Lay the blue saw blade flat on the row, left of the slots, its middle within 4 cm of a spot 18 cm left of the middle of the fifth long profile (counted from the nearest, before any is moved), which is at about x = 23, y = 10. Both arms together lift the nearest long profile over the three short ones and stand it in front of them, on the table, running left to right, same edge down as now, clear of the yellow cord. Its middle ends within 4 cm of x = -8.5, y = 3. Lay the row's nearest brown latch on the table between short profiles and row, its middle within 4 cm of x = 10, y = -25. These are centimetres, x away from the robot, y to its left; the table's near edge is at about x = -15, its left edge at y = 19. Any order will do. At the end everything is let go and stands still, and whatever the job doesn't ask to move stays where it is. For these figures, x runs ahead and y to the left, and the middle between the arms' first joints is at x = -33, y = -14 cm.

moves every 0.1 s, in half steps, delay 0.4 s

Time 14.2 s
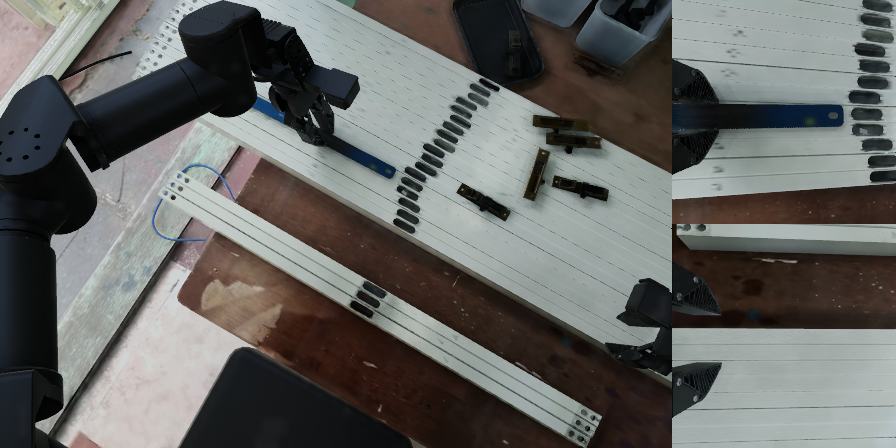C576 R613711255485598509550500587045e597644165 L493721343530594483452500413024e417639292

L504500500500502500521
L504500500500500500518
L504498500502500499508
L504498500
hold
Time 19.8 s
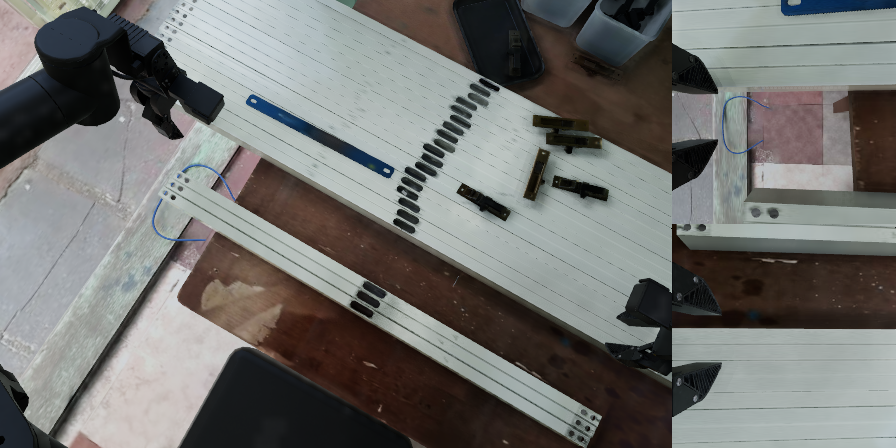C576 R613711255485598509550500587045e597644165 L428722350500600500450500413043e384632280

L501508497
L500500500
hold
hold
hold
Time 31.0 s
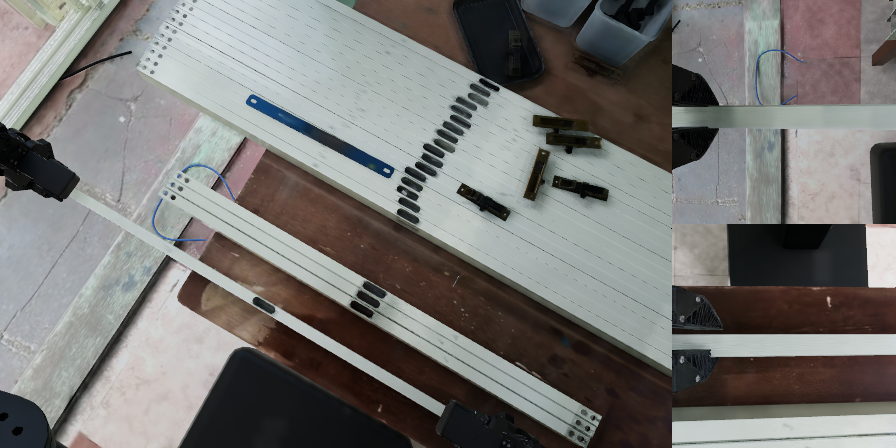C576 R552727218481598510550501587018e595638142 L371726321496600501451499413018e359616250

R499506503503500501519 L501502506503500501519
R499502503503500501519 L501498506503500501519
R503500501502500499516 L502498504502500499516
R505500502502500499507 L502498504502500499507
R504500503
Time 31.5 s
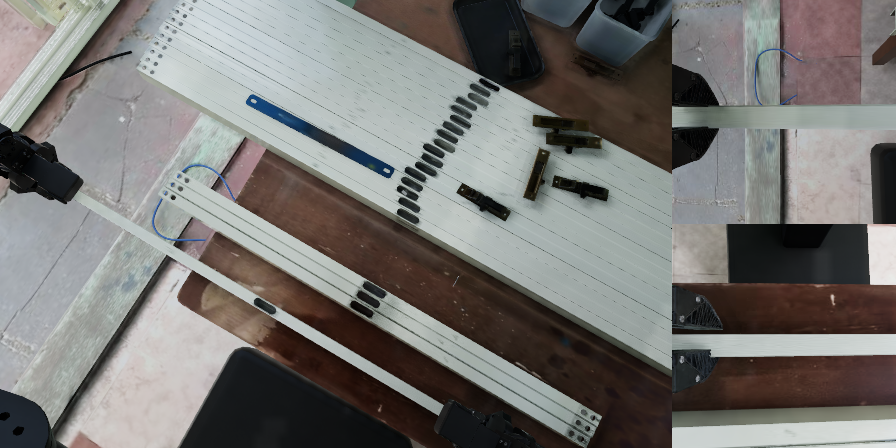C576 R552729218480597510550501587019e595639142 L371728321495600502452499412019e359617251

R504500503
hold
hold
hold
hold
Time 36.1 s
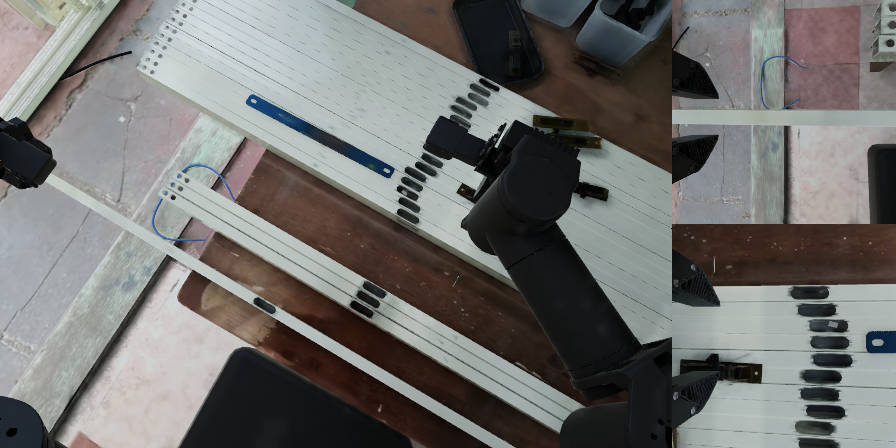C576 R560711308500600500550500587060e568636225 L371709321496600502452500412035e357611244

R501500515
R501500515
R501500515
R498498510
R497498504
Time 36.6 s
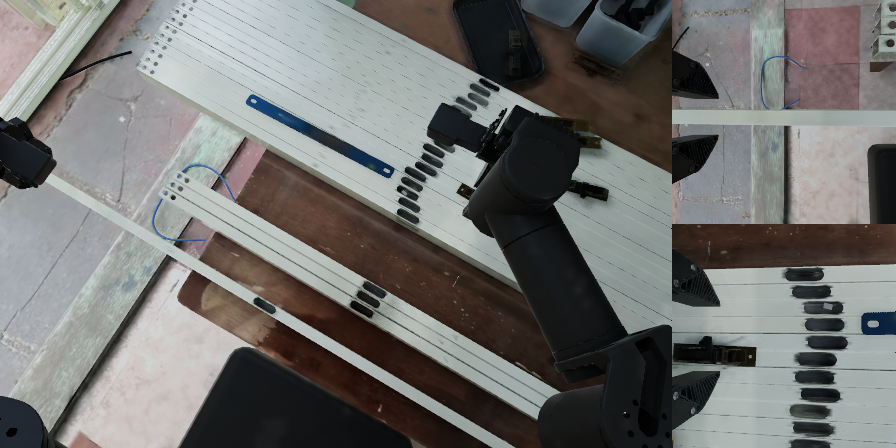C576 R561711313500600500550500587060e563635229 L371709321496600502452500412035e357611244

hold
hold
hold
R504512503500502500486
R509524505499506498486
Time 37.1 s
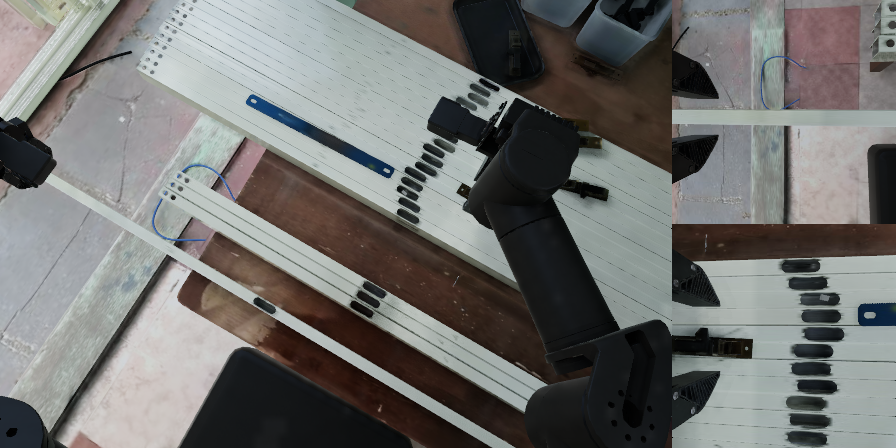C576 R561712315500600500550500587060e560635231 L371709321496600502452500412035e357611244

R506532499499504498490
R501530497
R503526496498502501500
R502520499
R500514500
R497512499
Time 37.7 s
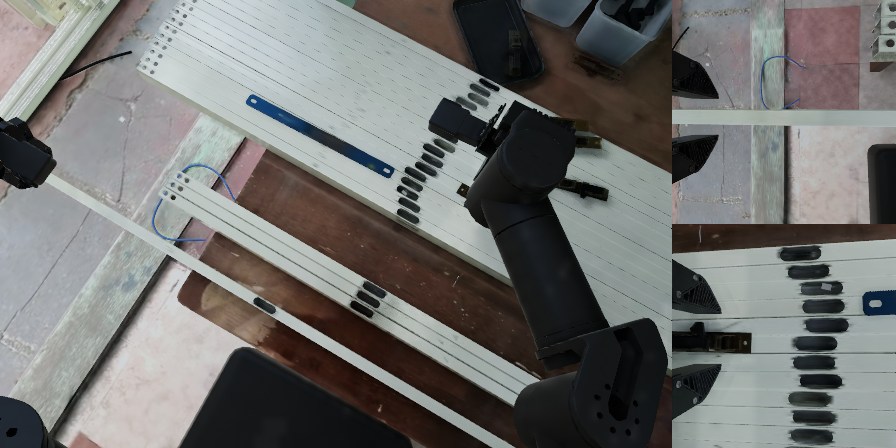C576 R563716315501600500552500586047e557636231 L371709321496600502452500412035e357611244

R497514499
R496518497
R498516496
R499510498500500500460
R497504499500500500460
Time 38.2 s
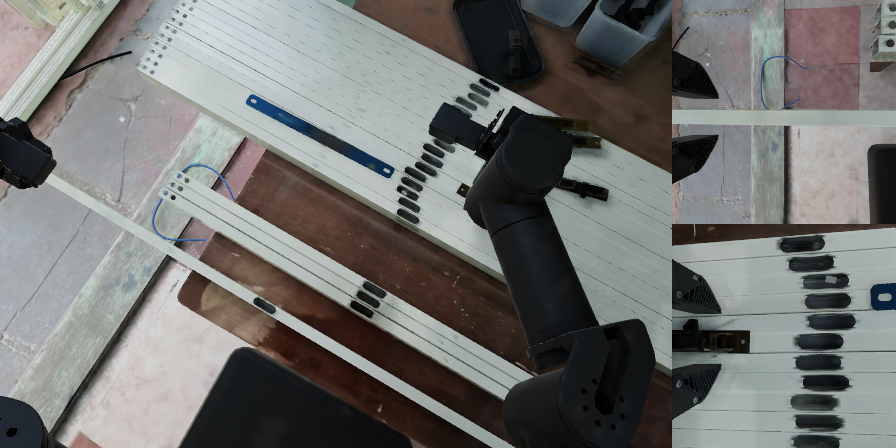C576 R563720316501600500553500585047e555638232 L371709321496600502452500412035e357611244

R497502499500500500464
R497502499500500500483
R499502498500500500486
R499502498500500500486
R502502499500500500486
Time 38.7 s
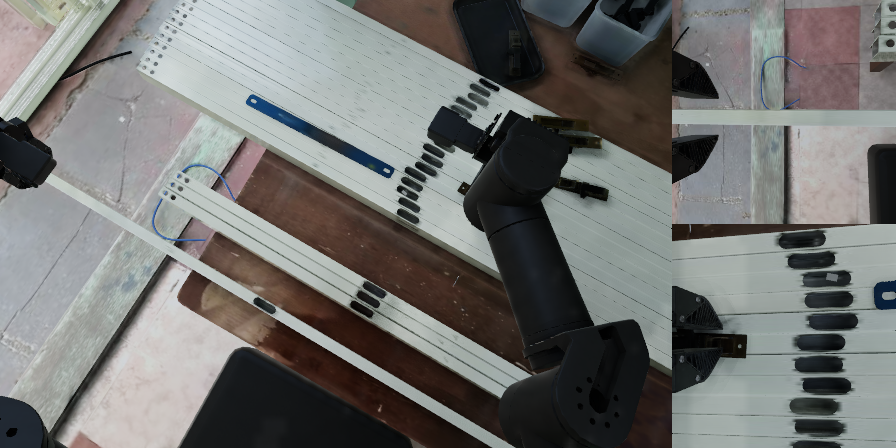C576 R563722315501600500553500585016e555639232 L371709321496600502452500412035e357611244

hold
hold
hold
hold
R498480496
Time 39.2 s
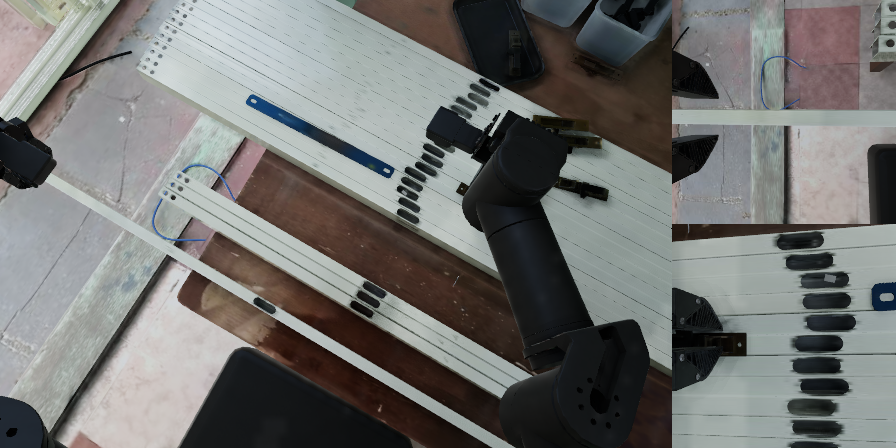C576 R563722316501600500553500585016e557639231 L371709321496600502452500412035e357611244

R497460495
R492458473
R485466450
R484480448
R481490445500496500490
R477496438
R478500440
R478502440500496500490
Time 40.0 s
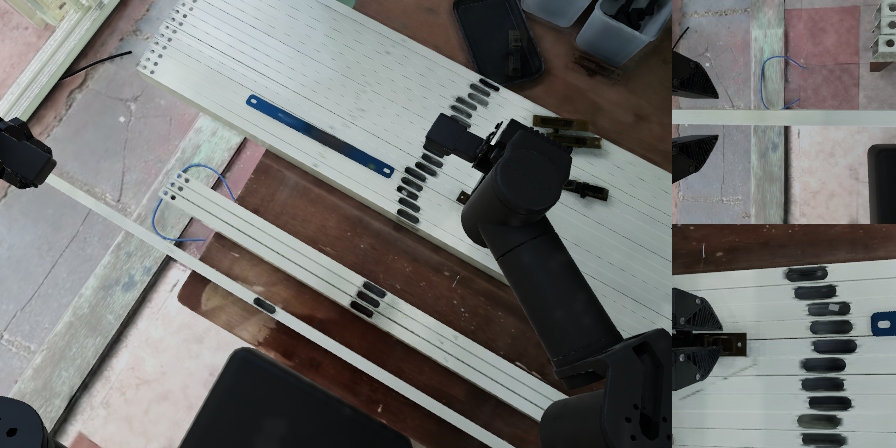C576 R560715307501600500553500585016e567638225 L371709321496600502452500412035e357611244

R478500433
R480502439
R481502440
R478502435500498500490
R478502440
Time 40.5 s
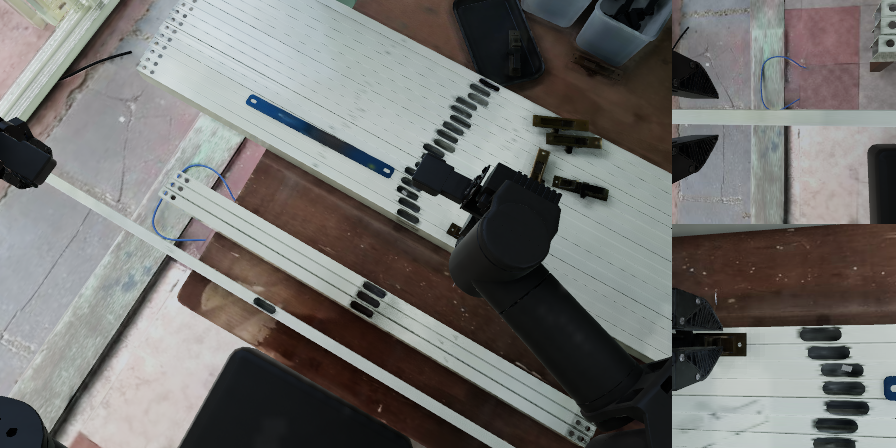C576 R555715291501600500552500586016e577640216 L371709321496600502452500412035e357611244

R484524457
R490542469
R492546473
R494530483498498501490
R497524493
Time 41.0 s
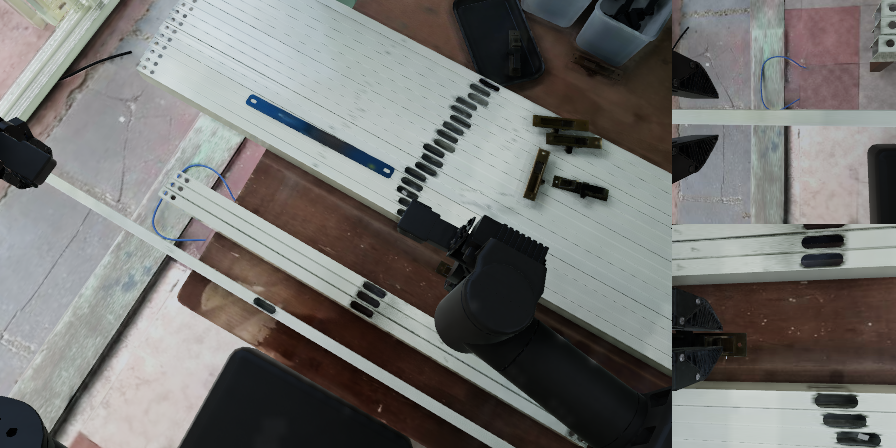C576 R550717277501600500551499586016e582643209 L371709321496600502452500412035e357611244

R500524500
R500524500
R499518503
R500514504
R500512504
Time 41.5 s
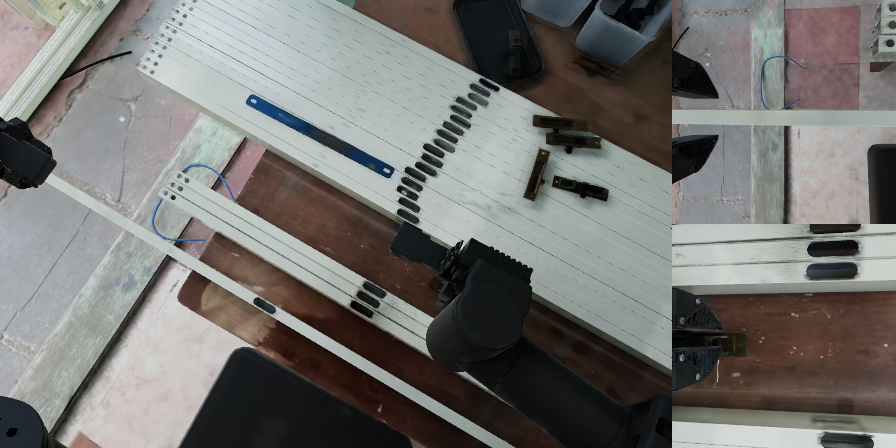C576 R549726272501600499550501587016e582648206 L371709321496600502452500412035e357611244

R497512504
R497506504
R497504504e497514493
R500504504e497514493
R496506500501500502522
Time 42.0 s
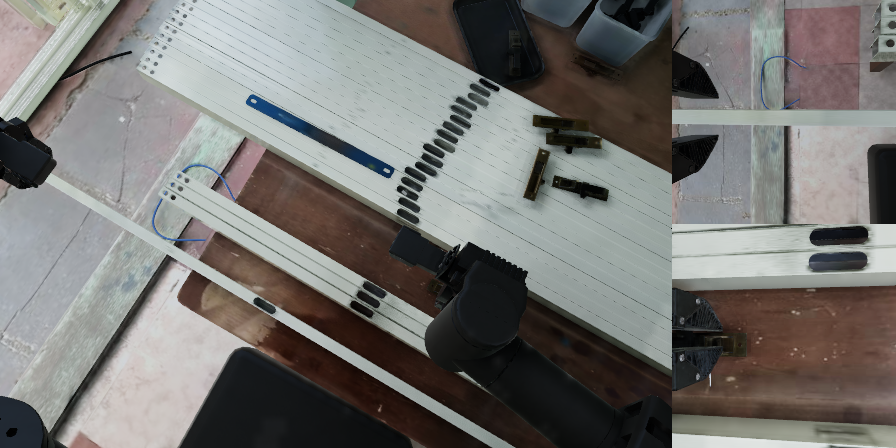C576 R549730272501600499550501586016e581651205 L371709321496600502452500412035e357611244

R498500501501500502522
R499498503500500500518
R501498502500500500507
R499496503
R499496503
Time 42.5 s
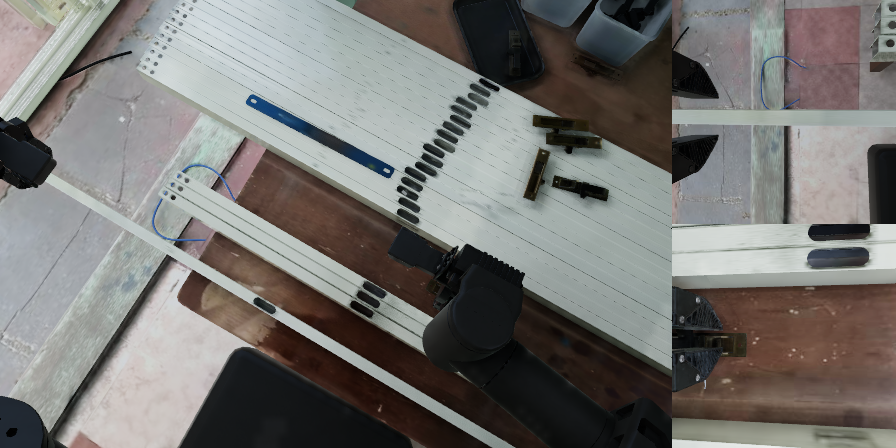C576 R549732273500600499550500586029e580653204 L371709321496600502452500412035e357611244

R499496503
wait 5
R500472500
R500446500
R504414505
R505396502
R507404506
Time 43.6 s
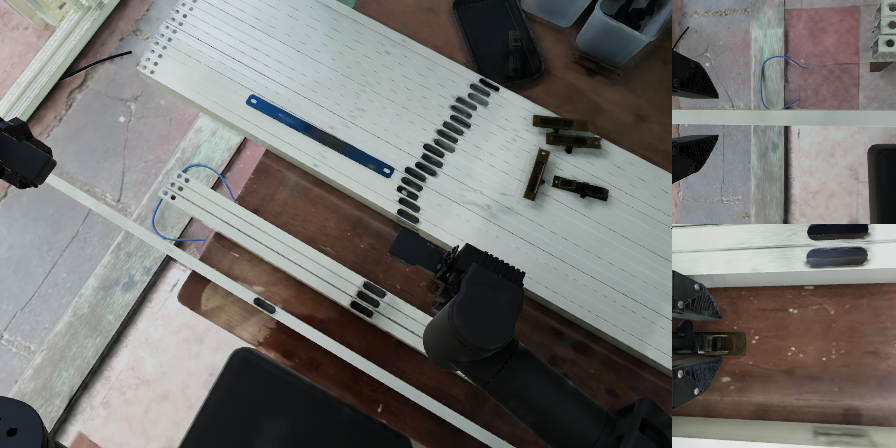C576 R548730272500600499550501587035e581651205 L371709321496600502452500412035e357611244

R507422506
R505460502
R505488502
R503502496
R503502496
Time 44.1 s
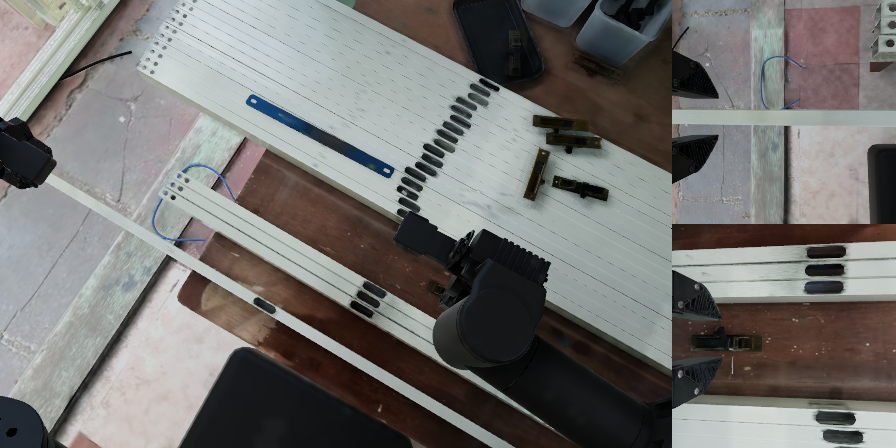C576 R548708273500600499550501587035e584640208 L371709321496600502452500412035e357611244

R503502496
R501502497
hold
hold
hold
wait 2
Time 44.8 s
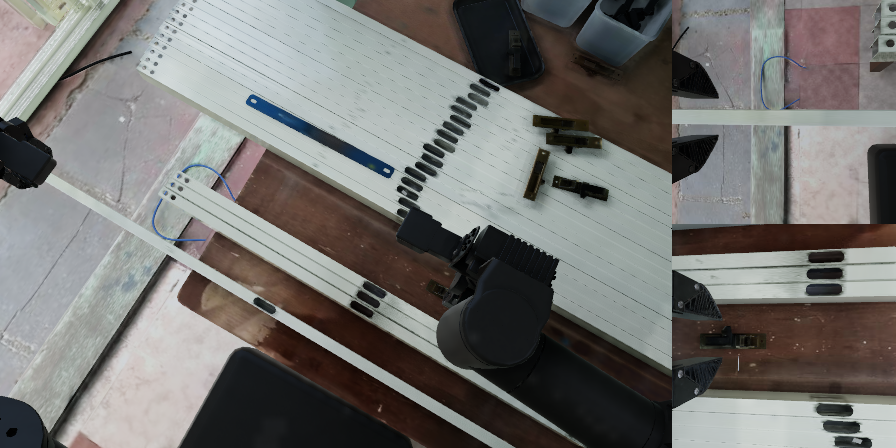C576 R549706273500600500550500587035e585637208 L371709321496600502452500412035e357611244

hold
hold
hold
hold
hold
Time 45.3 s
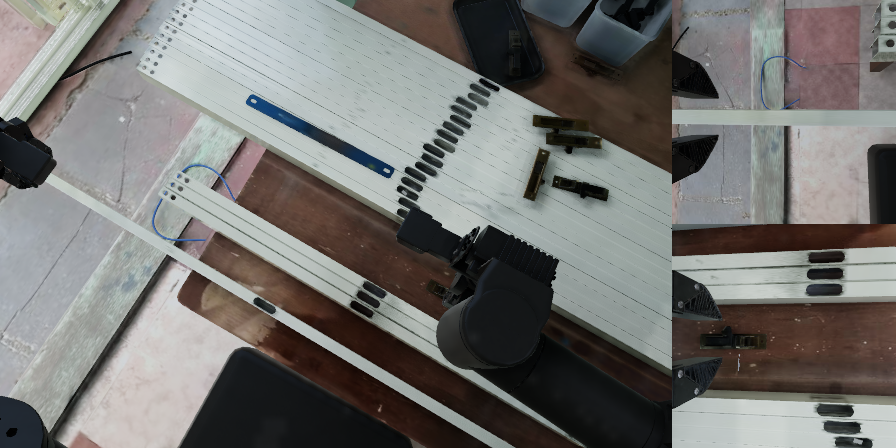C576 R549706273500600500550500586035e585637208 L371709321496600502452500412035e357611244

hold
hold
hold
hold
hold
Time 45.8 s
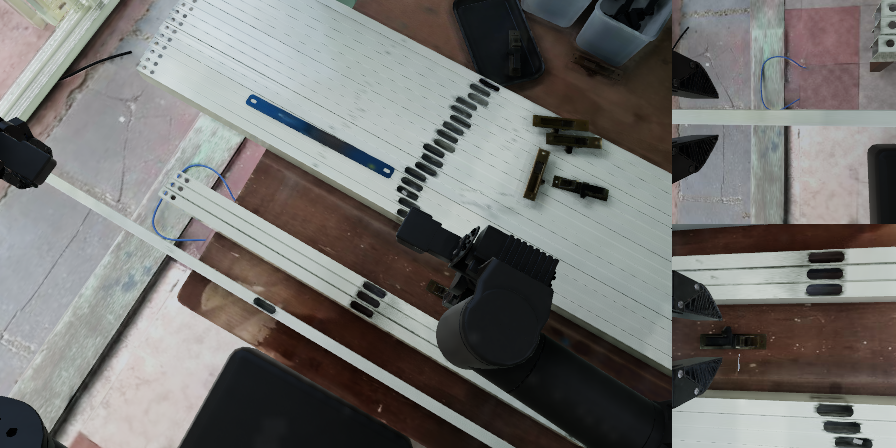C576 R549706273500600500550500586035e585637208 L371709321496600502452500412035e357611244

done
